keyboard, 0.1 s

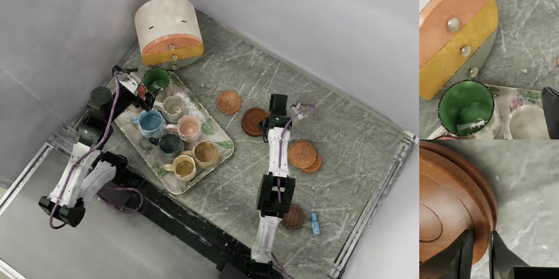R 216 1398 421, 12 95 29, 56 17 -81, 11. L -198 1108 497, 61 16 77, 76 13 -63, 92. Camera 1439, 0 96 26, 100 0 0

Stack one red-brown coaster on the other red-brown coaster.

R> d1 f1 z15
